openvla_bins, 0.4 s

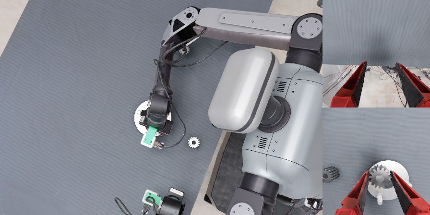R -21 77 1325, -10 40 91, -92 -38 7, 42. L 32 322 1237, 0 18 98, 38 -91 16, 59. Camera 1376, 0 -17 -98

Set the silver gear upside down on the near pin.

129 130 131 128 128 128 0 128 128 128 128 128 128 178
